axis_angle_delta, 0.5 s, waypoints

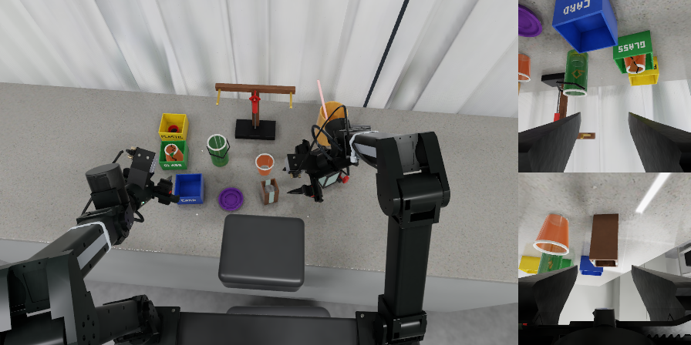R 371 -60 106, -7 72 -69, -99 -16 -6, 66. L 337 265 184, 74 -22 -64, 29 96 0, 47. Camera -17 17 920, 45 1 -89, 2 -100 0

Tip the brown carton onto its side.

right position: 0.2 1.4 -1.9; rotation: -0.27 0.44 0.85 8.5; gripper: 6.6
left position: 0.0 0.0 0.0; rotation: -0.33 -0.79 -0.52 0.1; gripper: 4.8
